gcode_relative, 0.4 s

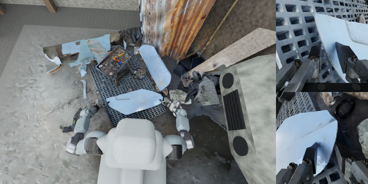R 481 -267 18, 59 60 -54, 10 -72 -68, 30. L 414 327 41, 58 -54 -61, 9 -70 71, 24. Camera 22 -4 1501, 34 0 -94, 5 -100 2

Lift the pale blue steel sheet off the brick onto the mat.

T1 G91 G1 X-5.4 Y-0.4 Z17.0 A0.0 B0.0 C0.0 S0.0
T2 G91 G1 X-6.1 Y-0.9 Z12.8 A0.5 B0.1 C0.1 S0.0
